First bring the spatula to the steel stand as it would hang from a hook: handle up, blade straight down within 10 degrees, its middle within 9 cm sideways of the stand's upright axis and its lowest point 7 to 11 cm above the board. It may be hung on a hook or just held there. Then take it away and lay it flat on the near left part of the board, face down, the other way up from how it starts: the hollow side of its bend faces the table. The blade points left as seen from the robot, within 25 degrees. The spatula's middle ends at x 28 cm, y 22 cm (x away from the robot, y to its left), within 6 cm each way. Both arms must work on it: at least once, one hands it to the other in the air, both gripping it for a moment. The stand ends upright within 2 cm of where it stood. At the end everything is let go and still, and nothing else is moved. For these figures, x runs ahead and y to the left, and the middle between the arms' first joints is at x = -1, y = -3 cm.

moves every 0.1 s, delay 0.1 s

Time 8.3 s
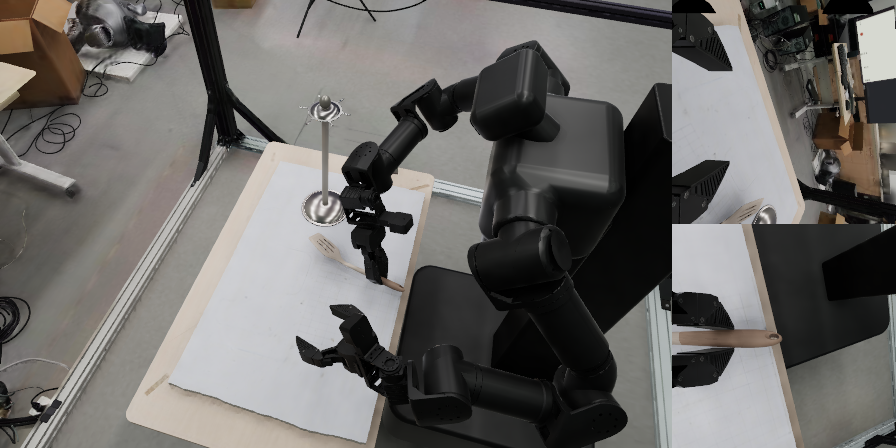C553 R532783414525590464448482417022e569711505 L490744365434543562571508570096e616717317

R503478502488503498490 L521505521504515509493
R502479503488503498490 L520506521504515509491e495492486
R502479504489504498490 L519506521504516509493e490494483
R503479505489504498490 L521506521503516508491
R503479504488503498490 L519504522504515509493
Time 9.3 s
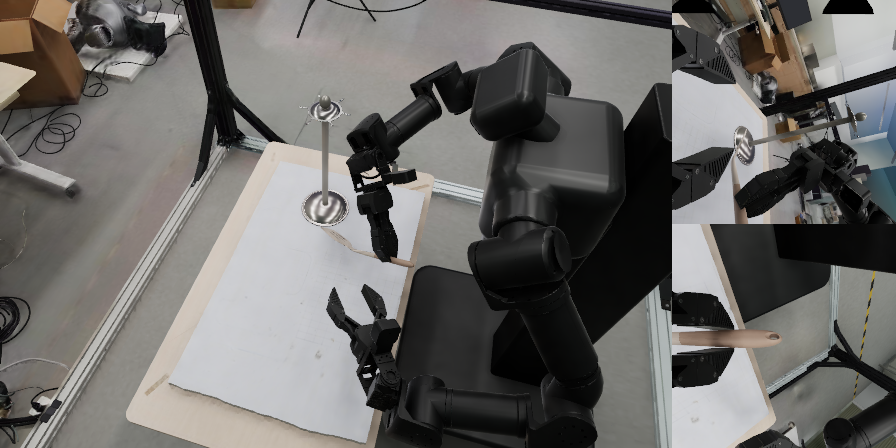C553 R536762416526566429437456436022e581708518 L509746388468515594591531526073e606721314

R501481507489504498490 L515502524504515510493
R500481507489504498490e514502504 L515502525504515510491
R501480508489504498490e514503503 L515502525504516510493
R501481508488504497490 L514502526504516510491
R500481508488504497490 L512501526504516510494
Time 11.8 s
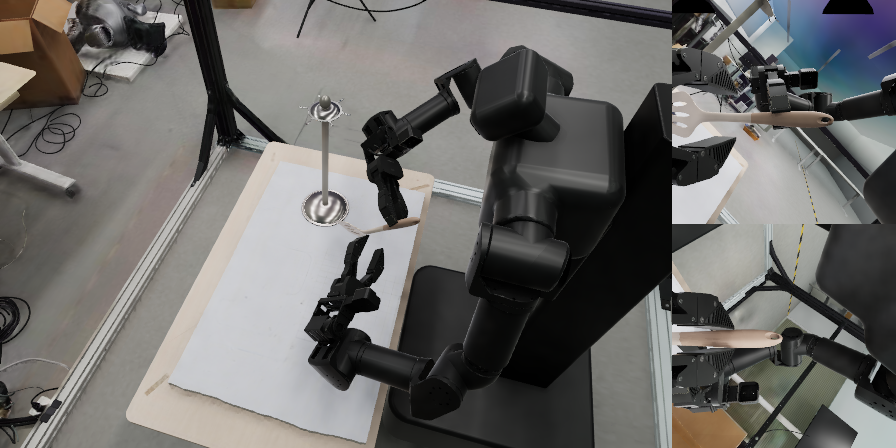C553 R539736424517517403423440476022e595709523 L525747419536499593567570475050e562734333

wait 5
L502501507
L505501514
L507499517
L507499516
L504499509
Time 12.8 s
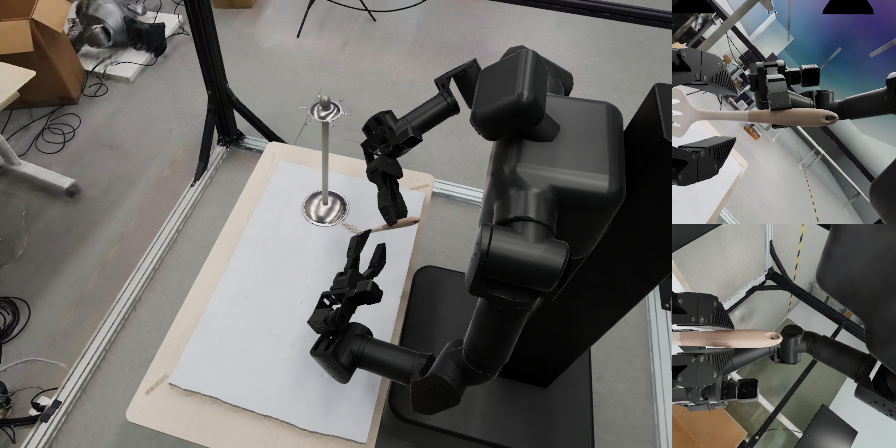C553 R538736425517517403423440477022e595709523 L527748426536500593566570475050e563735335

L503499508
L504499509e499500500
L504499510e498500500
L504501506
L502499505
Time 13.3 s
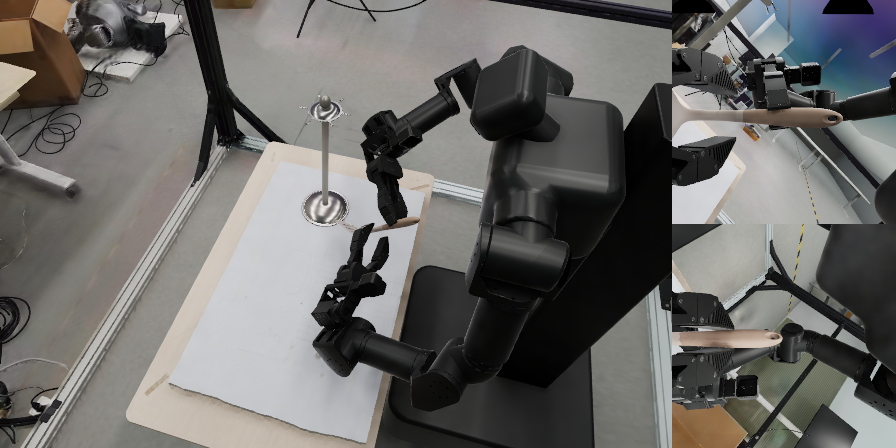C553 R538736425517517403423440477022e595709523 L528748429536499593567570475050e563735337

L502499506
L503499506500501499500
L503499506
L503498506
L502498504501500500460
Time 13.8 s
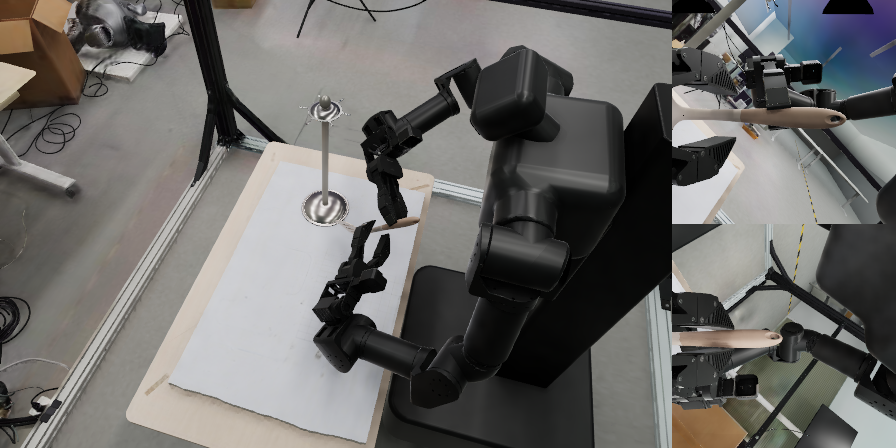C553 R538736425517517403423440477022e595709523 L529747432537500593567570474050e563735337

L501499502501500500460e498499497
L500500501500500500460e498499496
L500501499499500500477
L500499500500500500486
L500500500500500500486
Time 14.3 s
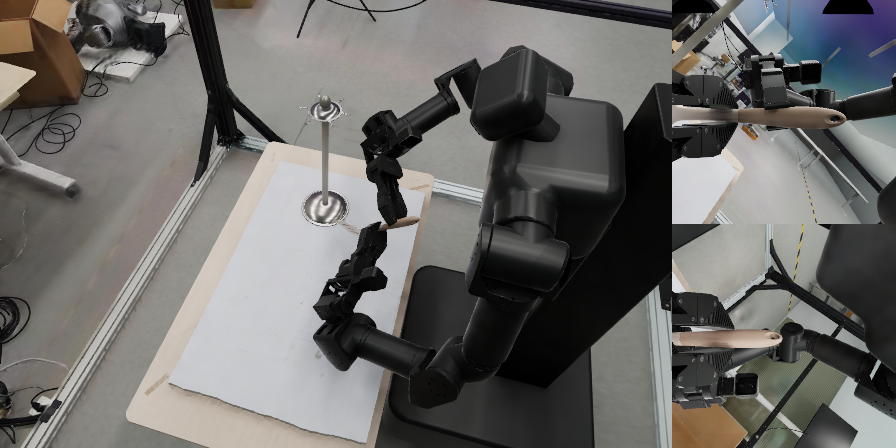C553 R538736425516517403423440477022e595709523 L530747433537499593567570474015e563735337

L500500500500500500486
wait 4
R500500500500500500533
R500500500500500500533
R500500500500500500529
R500500500500500500512
hold
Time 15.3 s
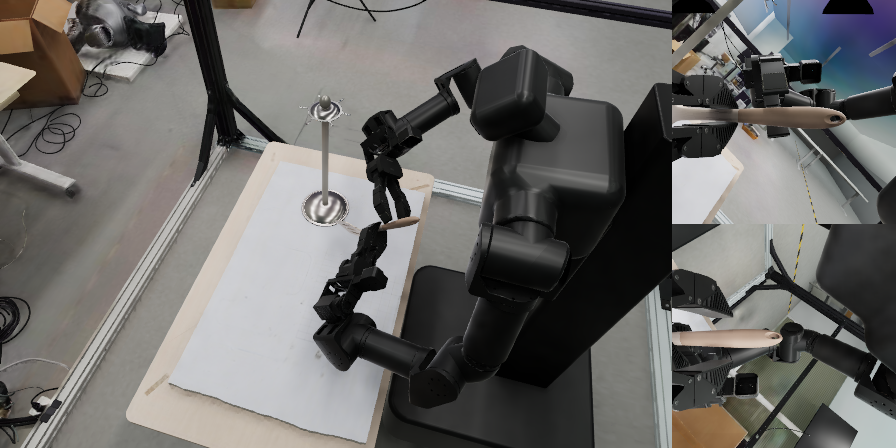C553 R538736425516517403423440477052e595709523 L530747433537499593567570474015e563735337

hold
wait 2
R499499508 L496499493500499498490
R498497517 L492498487499499497490
R495497521 L481496493497498494490
R495497520 L470491504496497490490
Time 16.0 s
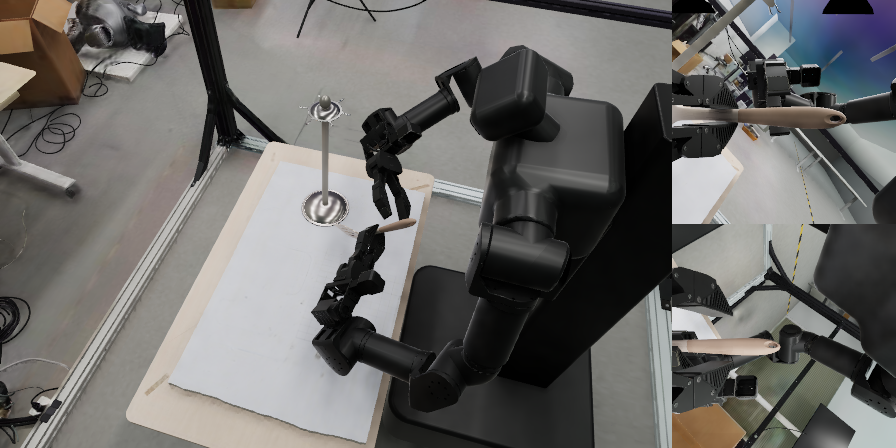C553 R538734429517516403423440477052e595708524 L526747430535499594571565474015e562734335

R497498514 L477491505497498493490
R497498512 L480492511497498494490
R497497513 L476491518496497491490
R496497514 L475489520496497491490
R497495512 L477489521496497490490
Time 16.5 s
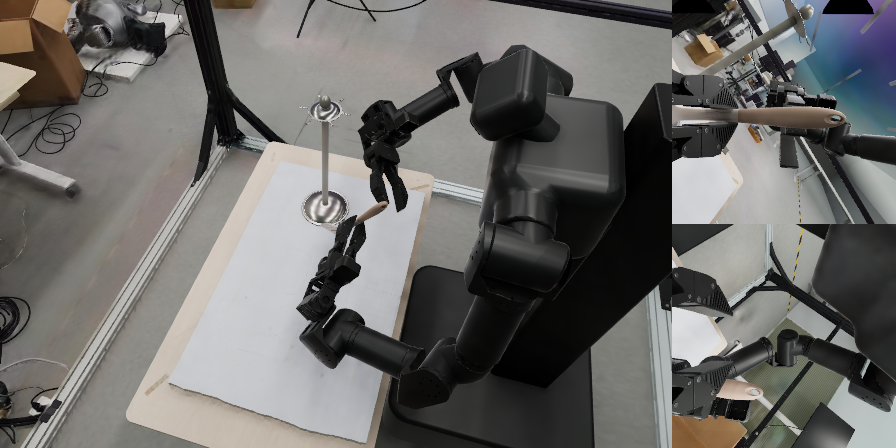C553 R536733436517516403423440477052e595706526 L512743436529500596583550475015e557733337

R498494511 L478489524496496489490
R498493509 L480489524496497491490
R499493505 L481490525496498491490
R499493503 L480490528496497490490
R499493502 L482490527496497491490
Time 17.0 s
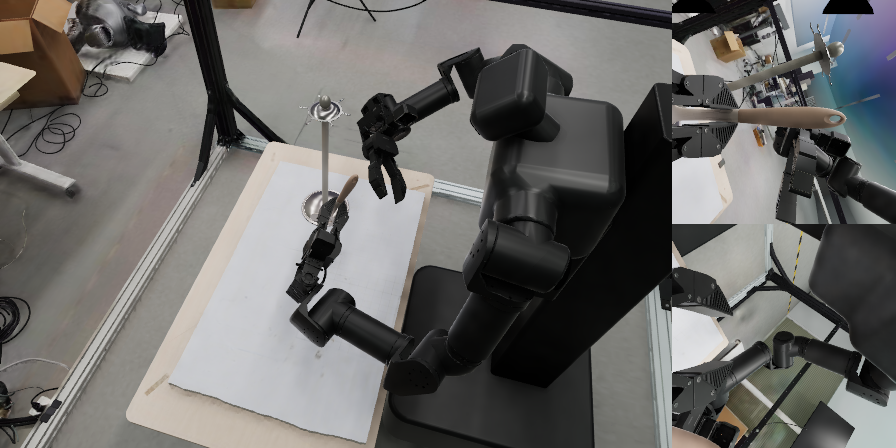C553 R536730440517516403423440477052e595704527 L501739447523503597592533477015e552733341

R500496501 L485490526496497490490
L487491525496497490490
L491492522497498491490e488495504
L495494513498499495490e489495499
L497498510497499497490
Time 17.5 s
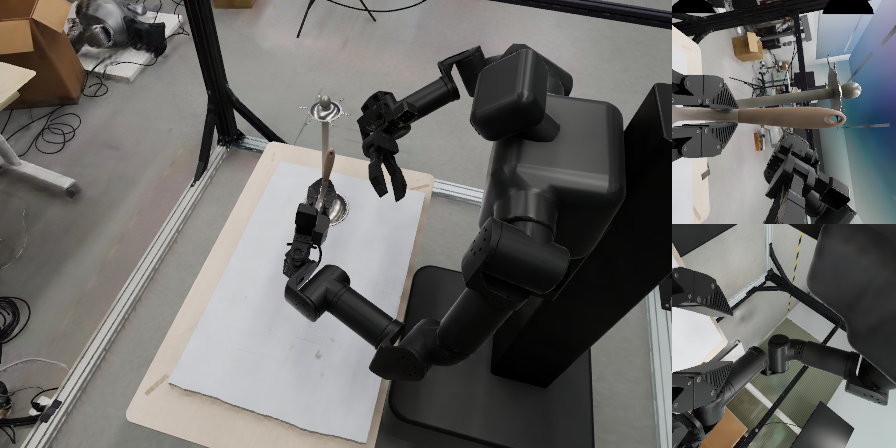C553 R536729440517517403423440477052e596703528 L494735459518505598597514482015e548731346

L497498512498499496490
L498496512499499496490
L498496510499499496490
L498497507e492496498
L499496507500500499490e491495498
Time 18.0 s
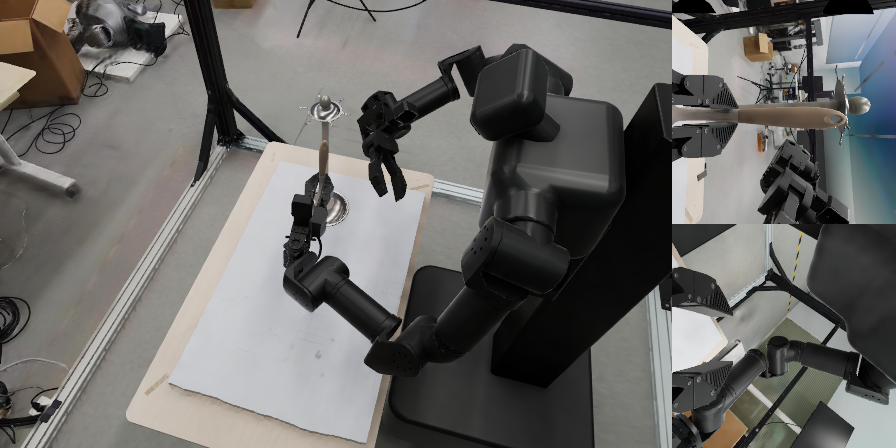C553 R536729440517517403423440477052e596703528 L492735464516507599598507484015e546731347

L499500506498500499490
L500499506
L500497506500500499490
L500498506
L501499503
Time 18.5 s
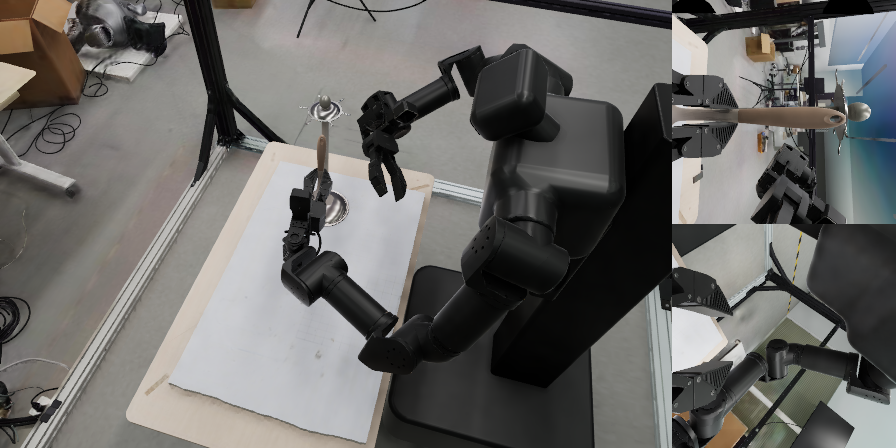C553 R536729440517517403423440477052e596703528 L491734467515508599599504484015e543729347

Le496497497
Le496497496
hold
hold
hold
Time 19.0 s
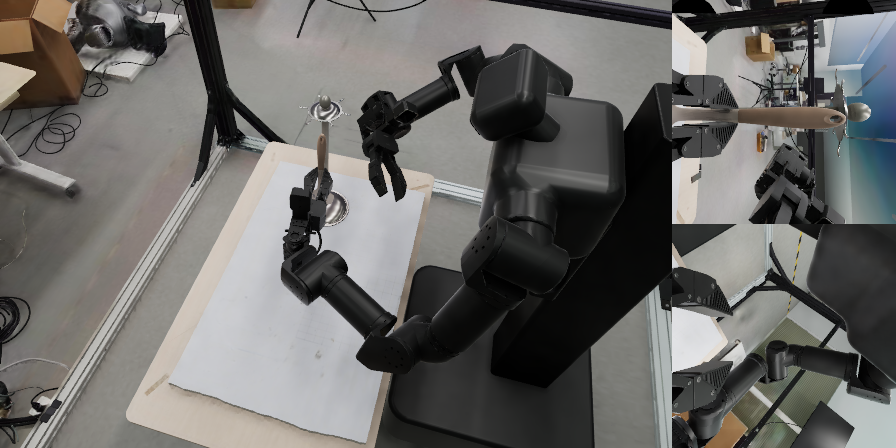C553 R536729440517517403423440477052e596703528 L491734467515508598599504484015e542729346

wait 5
L500500489497500500490
L502500478494500500490
L503499469490501502490
L505499466488501503490
L503497473491501502490
L505500473490501502490
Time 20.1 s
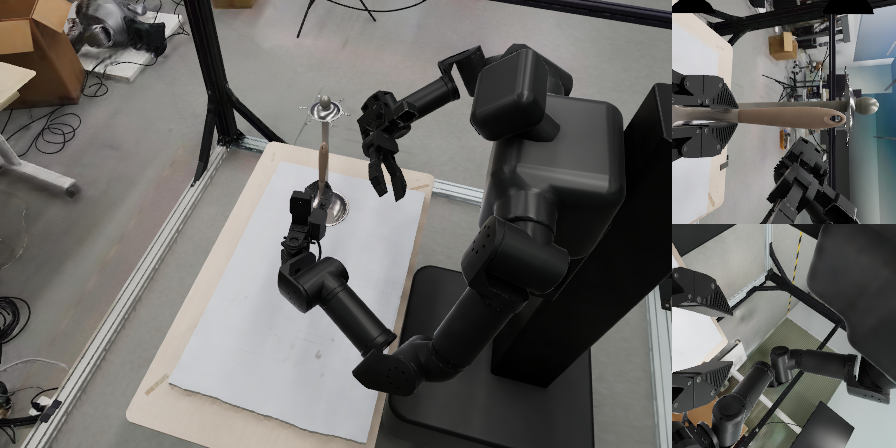C553 R536729440517517403423440477052e596703528 L492735454516523596598503483015e541725333

L506503468487501502490
L504501473489501503490
L505502474489501503490
L506504468487502503490
L504502473489501502490
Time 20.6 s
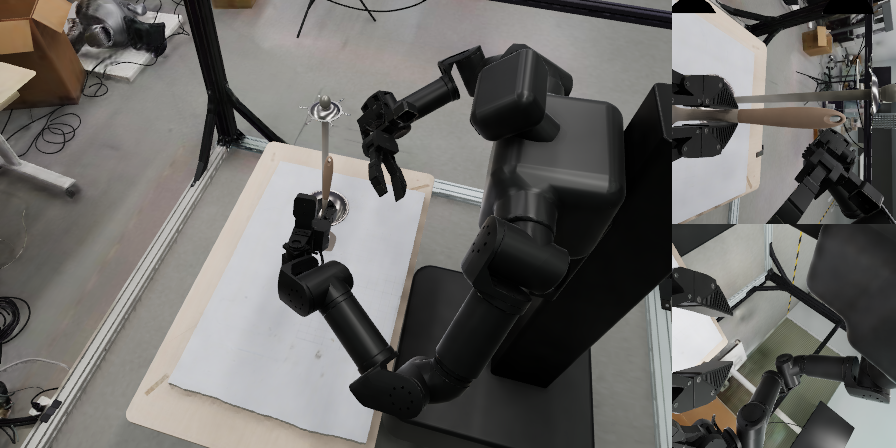C553 R536729440517517403423440477052e596703528 L495737440516544588598502481015e540718321

L504503474489501502490
L506506469487501503490
L503505474489501503490e499489487
L505506475489502502490e499489489
L506509470487501502490
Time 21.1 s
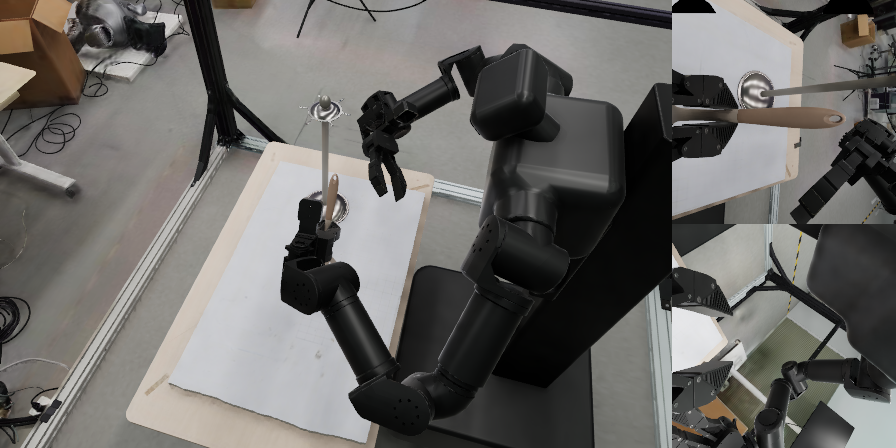C553 R536729440517517403423440477052e596703528 L498741424517564575598500478015e539709310

L504508474489501503490
L505509475489501503490
L506513470486501502490
L505510475488501502490
L505511477489501502490
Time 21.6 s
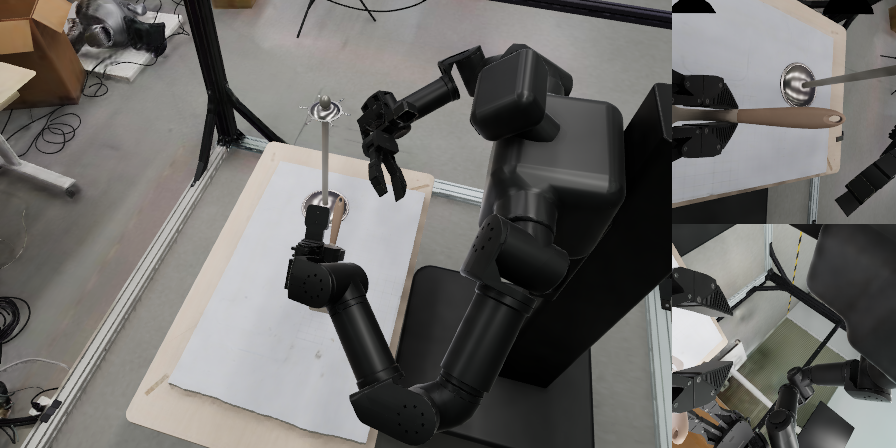C553 R536729440517517403423440477052e596703528 L500746409514580559597499477015e538702304

L506515472487502503490
L505513476489502502490
L506515477488501502490
L506519473486501502490
L507515479489501501490
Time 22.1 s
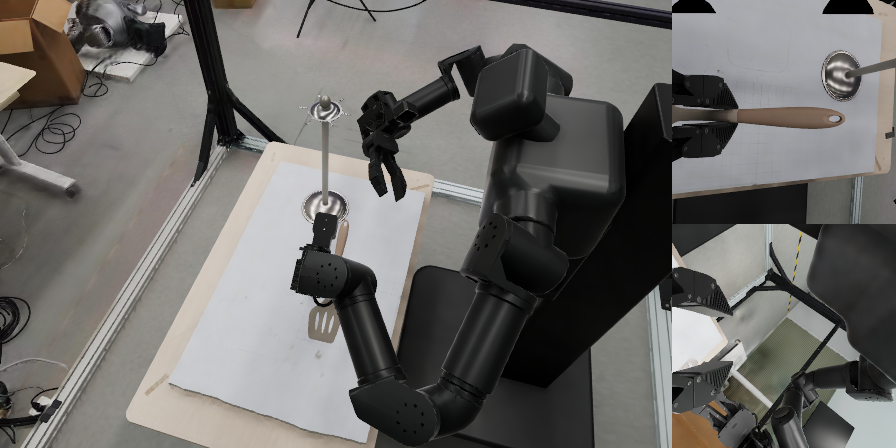C553 R536729440517517403423440477052e596703528 L502753397512590541597498476015e537697301

L505518480489501502490
L505523476486502503490
L507519481489501501490
L506521483489501501490
L504526480486501502490
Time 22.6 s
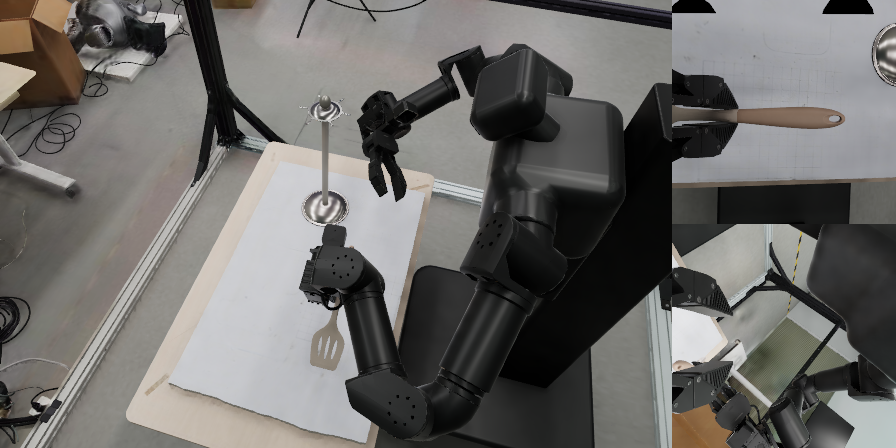C553 R536729440517517403423440477052e596703528 L504763386510597521597496475015e535695302

L507523485489501501490
L506524488489501501490
L503529486486501502490
L505526490489502501490
L504524492491501501490
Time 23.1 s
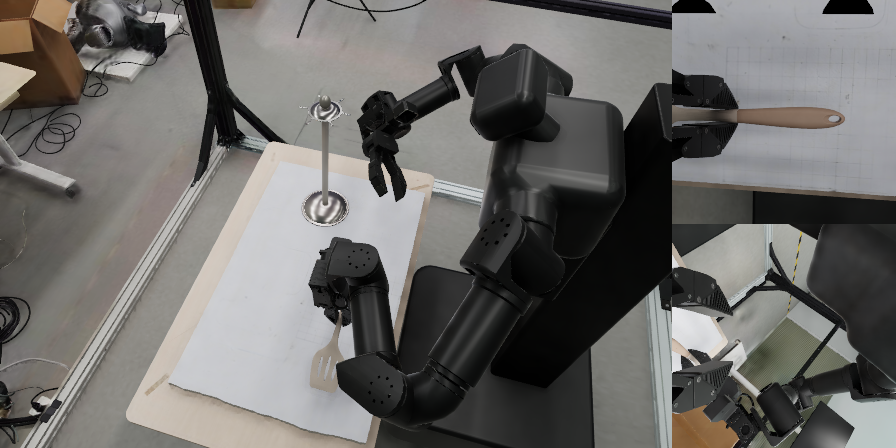C553 R536729440517517403423440477052e596703528 L506776378506600498596493475015e531697307

L501523493491500501490
L503521495492501500490
L501515496494501501490
L501512498496500501490
L501511499
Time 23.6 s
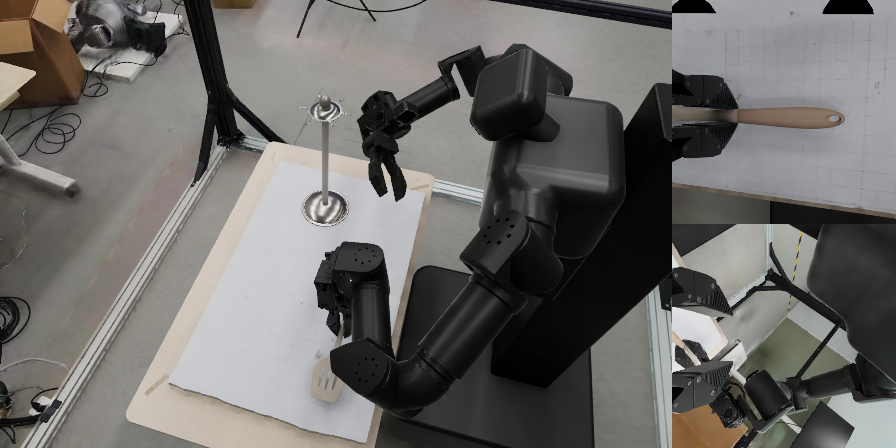C553 R536729440517517403423440477052e596703528 L507786375505599485596492474015e527701314

L500510499
L501508499499500500490
L501507500
L501504501
L501504500
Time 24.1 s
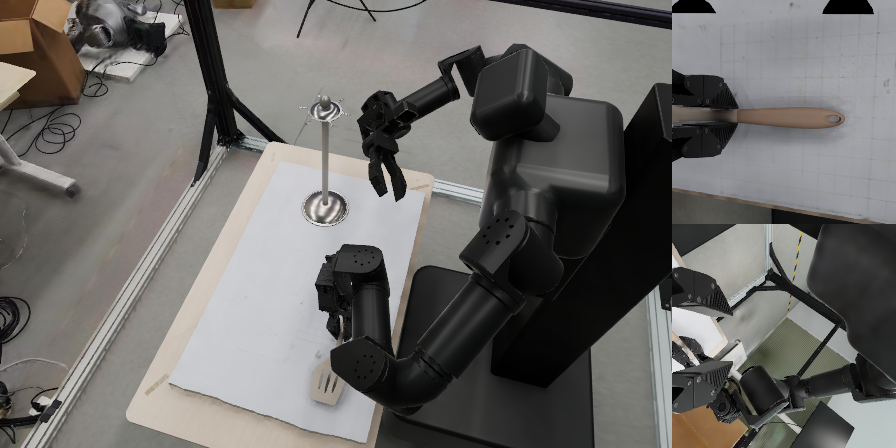C553 R536729440517517403423440477052e596703528 L507790375504599483596492475015e527702315

L501506501
L501507500
L501504501
L501502501
Le503505502
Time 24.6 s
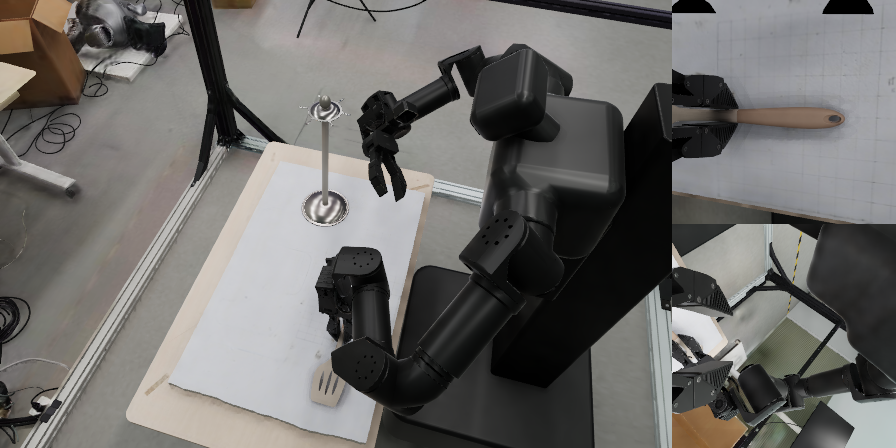C553 R536729440517517403423440477052e596703528 L507792375504599483596492475015e528703316

hold
hold
hold
hold
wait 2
L500500500499500500540
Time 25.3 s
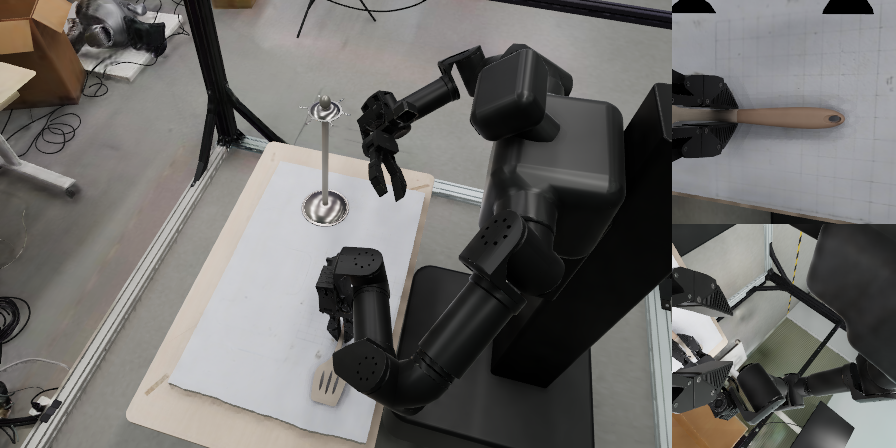C553 R536729440517517403423440477052e596703528 L507792375504599483596492475015e529704316

L500500500499500500540
L500500500500500500536
L499500499500500500518
L500500499500500500506
hold
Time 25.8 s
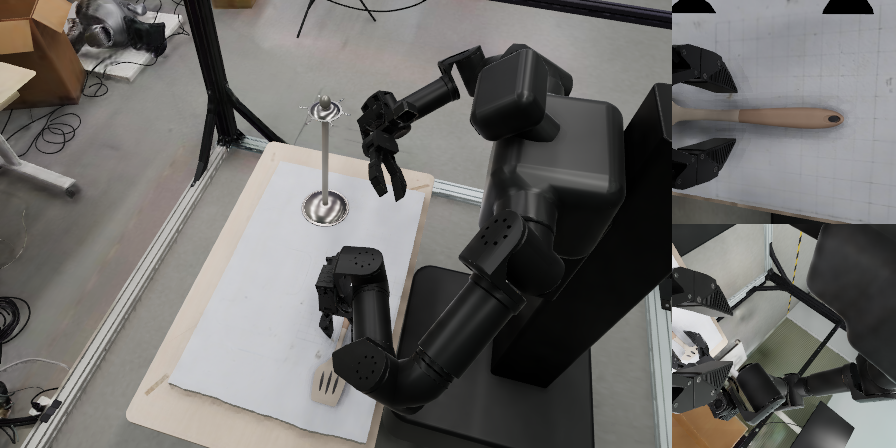C553 R536728440517517403423440477052e596703528 L507792375504598483596492475055e528704316

hold
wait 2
L500488502
L499476503
L496465503
L497461501
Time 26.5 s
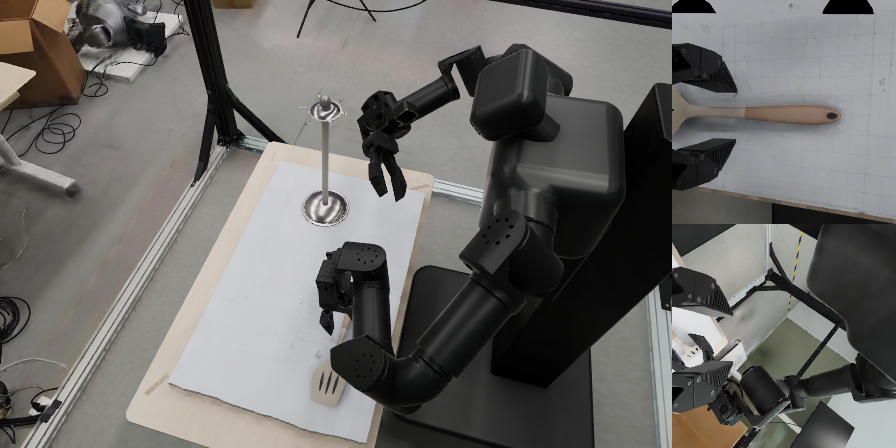C553 R536728440517517403423440477052e596703528 L507784375505598483596490475055e526700315

L497460495
L498460490
L498477493e495480492
L498492499e495490499
L499498500
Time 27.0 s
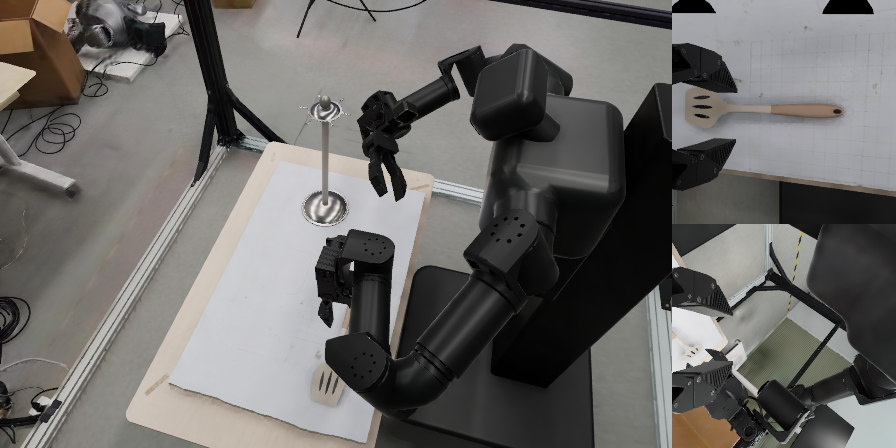C553 R536728440517517403423440477052e596703528 L507770373504598483596491475055e524692311

hold
hold
hold
hold
hold
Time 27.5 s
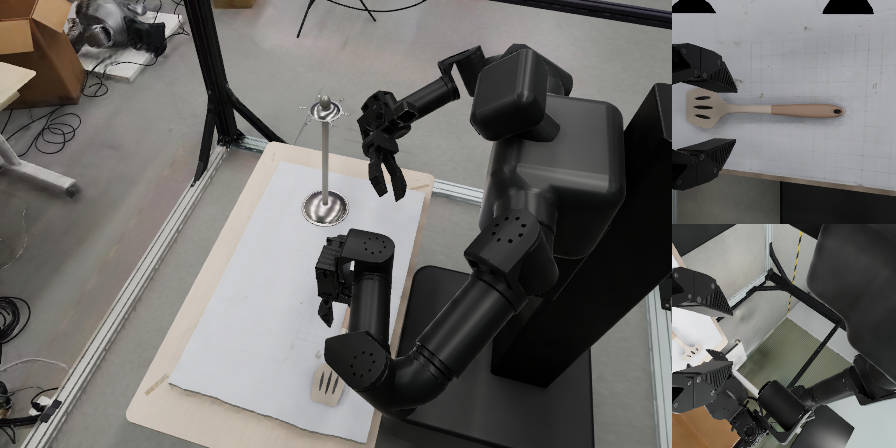C553 R536728440517517403423440477052e596703528 L507770373504598483596491475055e523691311

hold
hold
hold
hold
hold
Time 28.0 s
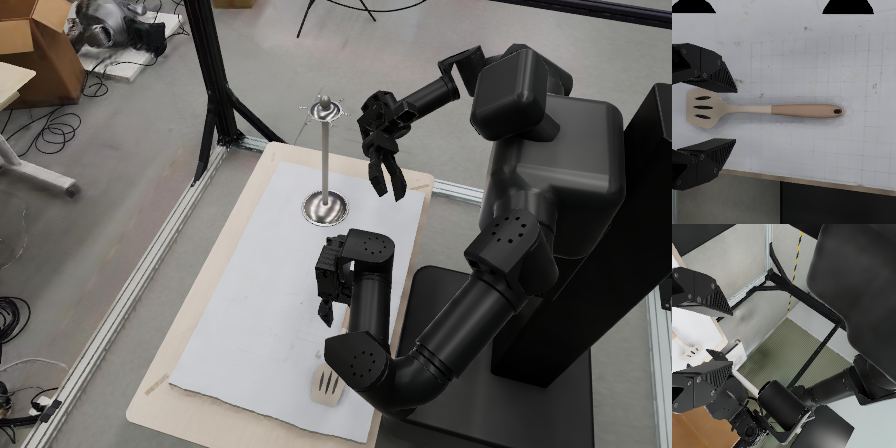C553 R536728440517517403423440477052e596703528 L507770372504598483596491475055e523691311

hold
hold
hold
hold
hold
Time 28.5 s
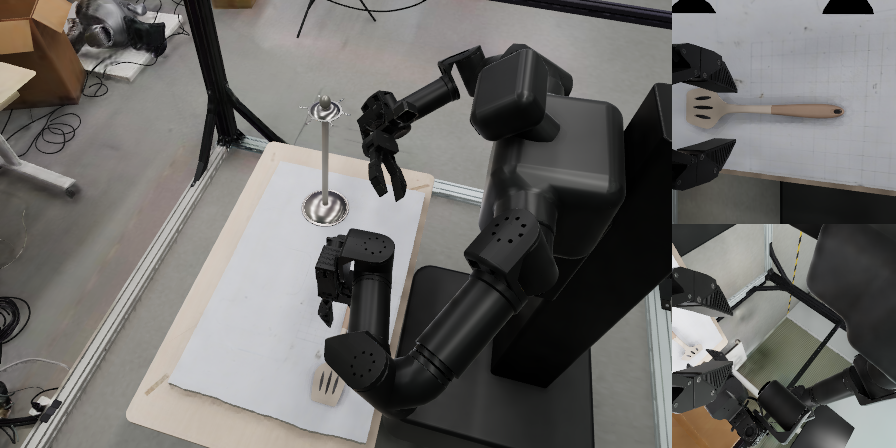C553 R536728440517517403423440477052e596703528 L507770372504598483596491475055e523691311

done
